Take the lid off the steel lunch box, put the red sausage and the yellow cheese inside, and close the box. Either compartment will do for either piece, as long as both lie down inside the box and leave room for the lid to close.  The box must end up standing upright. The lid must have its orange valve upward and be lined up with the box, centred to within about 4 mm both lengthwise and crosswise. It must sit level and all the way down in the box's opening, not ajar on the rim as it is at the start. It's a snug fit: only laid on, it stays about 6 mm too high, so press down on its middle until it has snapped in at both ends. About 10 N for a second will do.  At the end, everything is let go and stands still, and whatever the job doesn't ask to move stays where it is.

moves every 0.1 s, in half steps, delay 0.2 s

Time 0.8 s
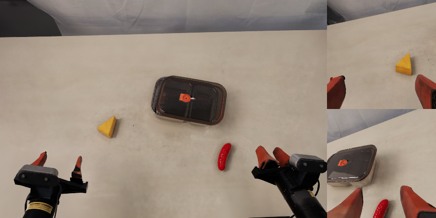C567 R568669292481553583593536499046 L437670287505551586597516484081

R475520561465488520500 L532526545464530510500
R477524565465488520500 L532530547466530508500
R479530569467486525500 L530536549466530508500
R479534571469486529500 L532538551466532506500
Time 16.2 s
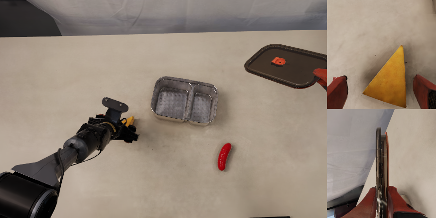C567 R606657341454551573534586462014 L466711321515589543594501466076

L500512496496500500488
L500512496496500500488
L500512498496500500488
L500512498496500502488
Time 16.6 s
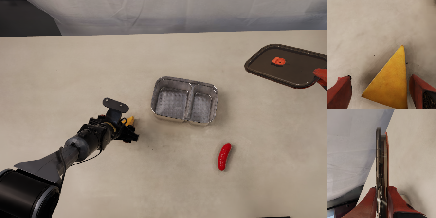C567 R606657341454551573535586462014 L466712321515589543594501466061

L500512496496500502488
L500510496496498502488
L500510498496500502488
L500510498496500502488
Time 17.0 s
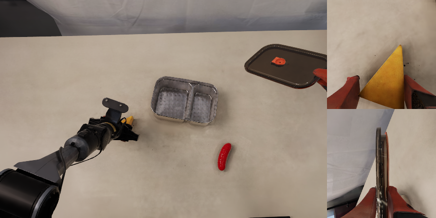C567 R606657341454551573535586462014 L466712321515589543594501466047

L500510498496502502488
L502510496496502502488
L502510496496502502494
L502510496496502502494
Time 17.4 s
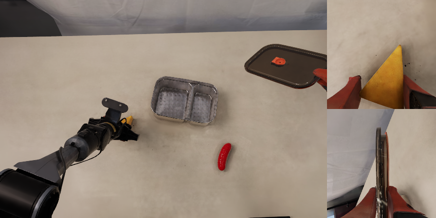C567 R606657341454551573535586462014 L465712321514589543594501467044

L500510496496502502494
L500510496496502502504
L502510496
L502510496
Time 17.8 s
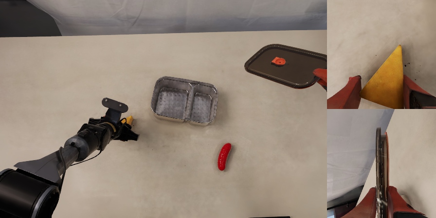C567 R606657341454551573535586462014 L465712321514589543594501467044

L502510496
L502510496
L502510496
L502510496
L500510496
L500510496
L502510496
L502510496
L502510496
L502466496498498500500
L502424496
L520392505500494500500
L535378516502492500500
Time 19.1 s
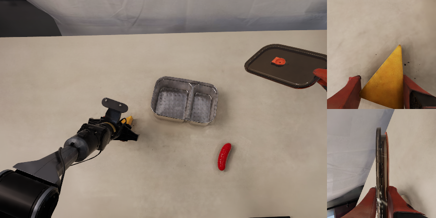C567 R606657341454551573535586462014 L465708320514589542595500468045

L555408524500492500500
L567440527498492500500
L571464527498494502500
L573488527498494502500
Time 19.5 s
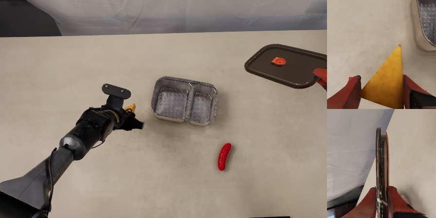C567 R606657341454551573535586462014 L473691325514588546596500472045

L575502529496494502500
L577508531498494502500
L579510534498494502500
L579510534498494504500
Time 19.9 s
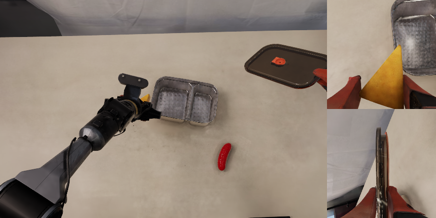C567 R606657341454551573535586462014 L485689331513587547597499475045

L573508533498494504500
L551508520498494504500
L541508516498496504500
L535508514
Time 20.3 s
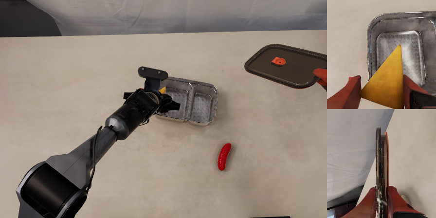C567 R606657341454551573535586462014 L496689336512587548598499478045

L535508516498498504500
L532508511
L526508509498498504500
L522508507
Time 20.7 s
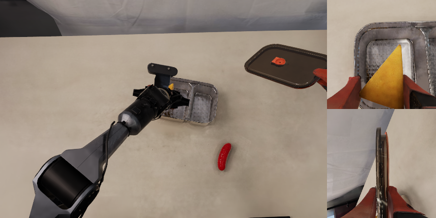C567 R606657341454551573535586462014 L503689339511587548598499480045

L520508505
L518508505498498504500
L518508505
L516508503
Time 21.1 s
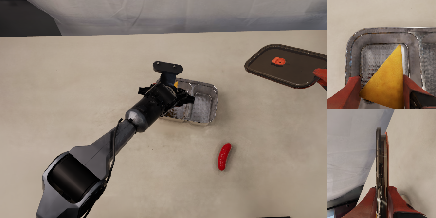C567 R606657341454551573535586462014 L506690341510587548598499481045

L512506501
L506506498
L504506498
L502508498
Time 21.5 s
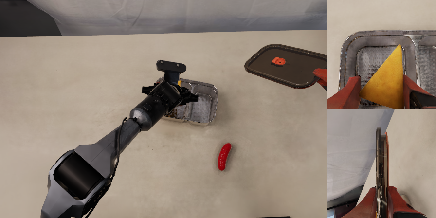C567 R606657341454551573535586462014 L508690342510587548598499482045

L502508498
L502508496
L502506496
L502506496
L502506498
L502506496
L502506496
L502508496
L502506496
L502534498492500506500
L504564498484498507500
L504582496484500507500
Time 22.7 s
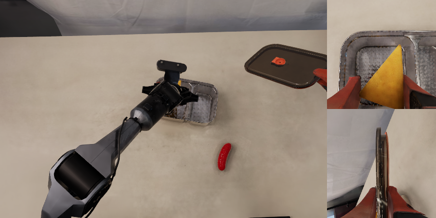C567 R606657341454551573535586462014 L508690342510587548598499482045

L502582494488500503500
L502568494494500502500
L506544496
L506538498
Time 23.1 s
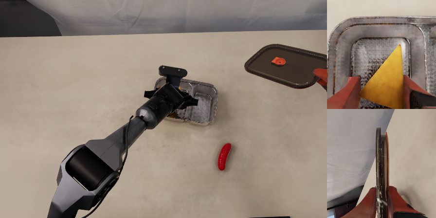C567 R606657341454551573535586462014 L508701341507590542598501482045

L504534500
L502536500
L500536498
L502532498
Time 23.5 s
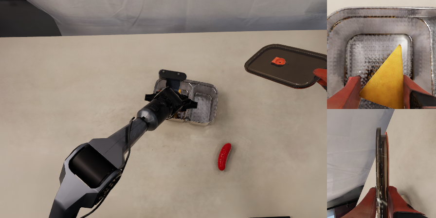C567 R606657341454551573535586462014 L509705341508590542599499483045

L502530498
L502530498
L502530498
L500524498498502504514
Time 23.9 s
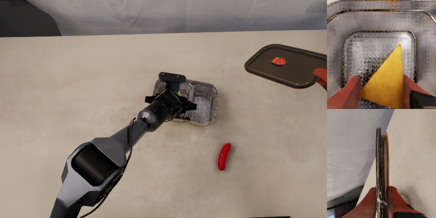C567 R606657341454551573535586462014 L508709341508590542599499483045

L500518498498502504512
L500514498500502502508
L502512498
L502512496
